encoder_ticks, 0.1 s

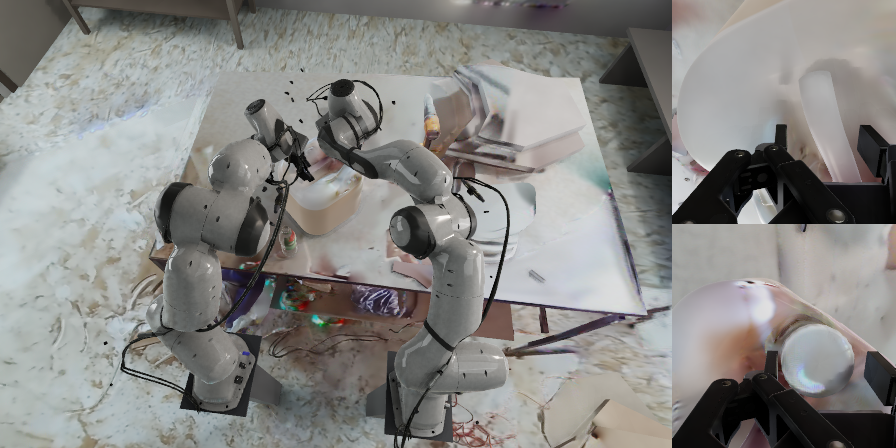R joints 7 49 29 -66 -32 118 -129, 736 8 298, 20 -4 -98, -23 -97 0, 70. L joints -34 23 26 -110 -44 129 88, 624 122 281, 6 -40 -91, 94 33 -9, 60. Camera -140 -33 1358, 47 3 -88, 11 -99 2
2124,2602,2377,1293,1681,3387,580,70,1665,2309,2346,800,1542,3521,3044,60

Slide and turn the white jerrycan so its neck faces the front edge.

2126,2610,2379,1308,1683,3379,577,69,1667,2320,2346,812,1535,3518,3050,60
